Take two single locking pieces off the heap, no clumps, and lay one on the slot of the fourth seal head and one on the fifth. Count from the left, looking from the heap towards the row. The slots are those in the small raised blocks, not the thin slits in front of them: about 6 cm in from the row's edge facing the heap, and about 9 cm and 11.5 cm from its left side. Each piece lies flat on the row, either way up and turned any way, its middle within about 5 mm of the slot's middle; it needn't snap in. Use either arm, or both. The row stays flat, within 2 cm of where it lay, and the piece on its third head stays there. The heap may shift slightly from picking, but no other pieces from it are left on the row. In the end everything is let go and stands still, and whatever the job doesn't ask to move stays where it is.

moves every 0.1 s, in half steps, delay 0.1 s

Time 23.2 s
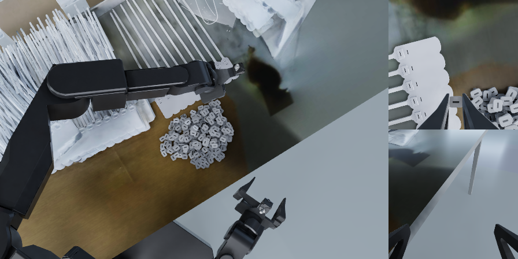C579 R557790260553537576582501443099e497788156 L519786333534593511530501405015e431713314

L427484529498494498500e420502520
L433498525498494496500
L444510514498496498500
L455510509
L469502507
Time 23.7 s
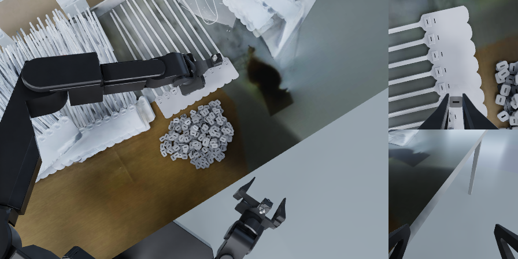C579 R557790260553537576582501443099e497788156 L506787338534593512534500406015e419714317

L475506510
L479512508
L477516506
L477514512
L476510516
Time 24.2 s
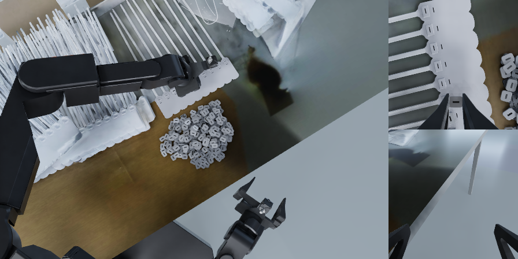C579 R557790260553537576582501443099e497788156 L505790338536593511532499405015e417716317

L478512516
L476514518
L476512520
L478508518
L480504518
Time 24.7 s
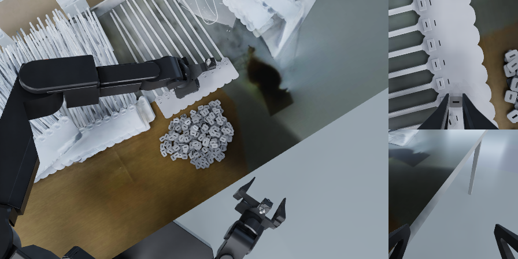C579 R557790260553537576582501443099e497788156 L504792338536593511532499405015e417717317

L480502516
L480502516
L480500516
L480500516
L480500516
L480500516
L480500516
L485500513
L493500505
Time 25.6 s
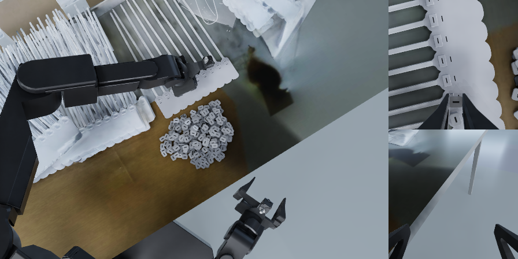C579 R557790260553537576582501443099e497788156 L502793339535593512534499406015e416717317

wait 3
L500502500
L500504500
L498508500
L498510500
L498510502
L500508502
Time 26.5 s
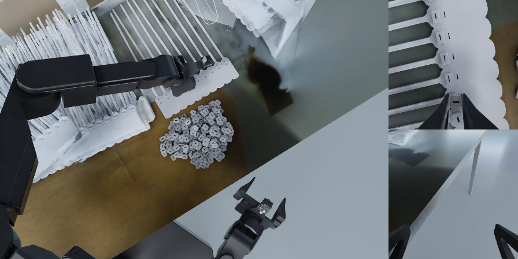C579 R557790260553537576582501443099e497788156 L501794340535593512534499406015e415717317

L502506502
L502506498
L502504498
L504502496
L504500498
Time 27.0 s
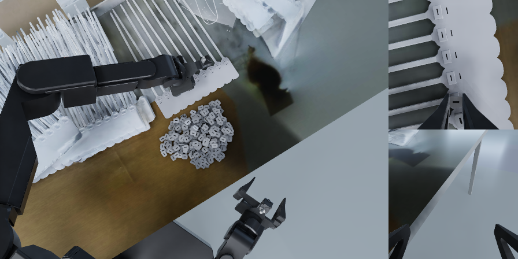C579 R557790260553537576582501443099e497788156 L501795340535593512534500406015e415718317

L504500496
L504500498
L504500498
L504500498
L504500498
L504500498
L504500496
L504500498
hold
hold
L504500496
L504500496
L504500496
L504500496
L504500496
L504500496
L504500496
L504500496
L504500496
L504500496
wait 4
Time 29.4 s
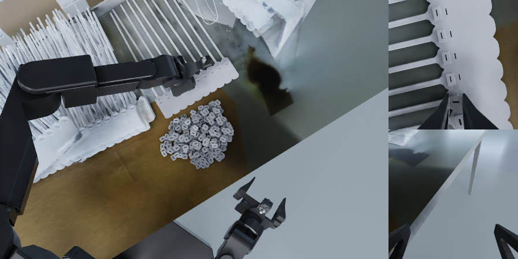C579 R557790260553537576582501443099e497788156 L501795340535593512534500406015e416718317

L500500500500500500515
L500500500500500500515
L500500500500500500510
hold
hold
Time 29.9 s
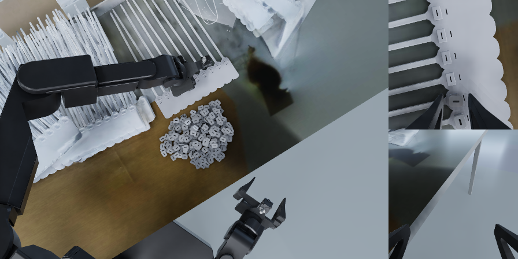C579 R557790260553537576582501443099e497788156 L501795340535593512534500406029e415718317

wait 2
L500494500
L500486500
L500468500
L500448500
L498424498
L492406503
L485408511503498494500
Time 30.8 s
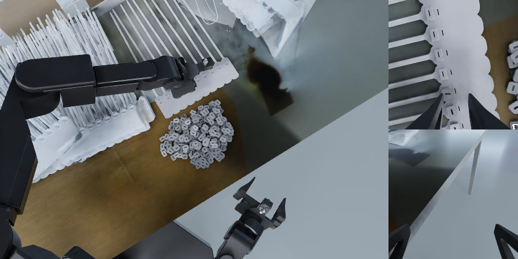C579 R557790260553537576582501443099e497788156 L500788338533594511534500406029e414715317

L485420505
L490440501
L492450501
L493460507
L493462509
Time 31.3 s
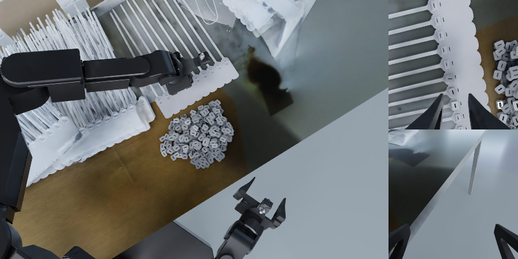C579 R557790260553537576582501443099e497788156 L499780337533594511533499406029e410710319

L493466511
L493470511
L495472512
L495472510
L497478510
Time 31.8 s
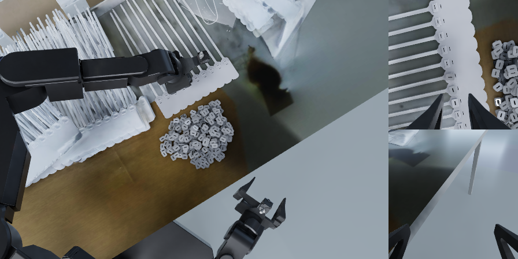C579 R557790260553537576582501443099e497788156 L498778337534593512534499406029e409709319

L497484506
L497484506
L497484506
L497484506
L497484506
L497486506
L498492504
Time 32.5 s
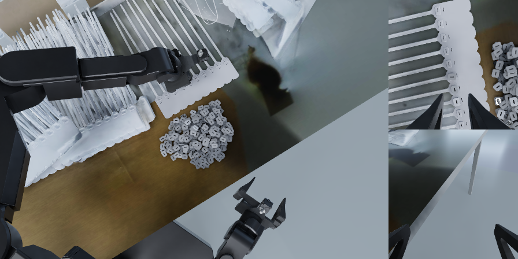C579 R557790260553537576582501443099e497788156 L498776338535593512534500406029e408709319

hold
hold
hold
hold
hold
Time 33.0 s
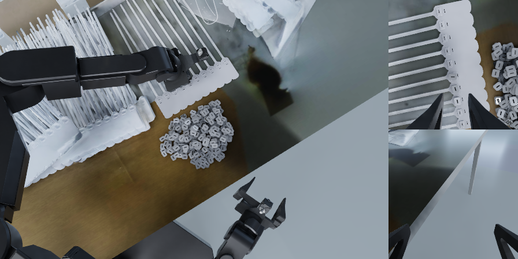C579 R557790260553537576582501443099e497788156 L498776338535593512534500406029e408708319

hold
hold
hold
hold
hold
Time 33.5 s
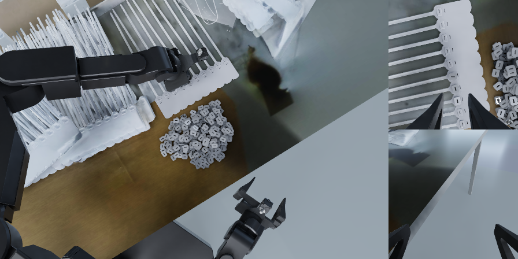C579 R557790260553537576582501443099e497788156 L498776338535593512534499406029e408708319

hold
hold
hold
hold
hold
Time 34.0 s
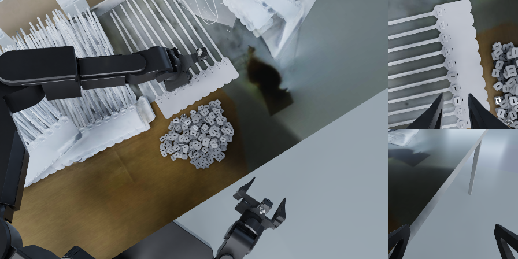C579 R557790260553537576582501443099e497788156 L498776338535593512534499406029e408708319

done
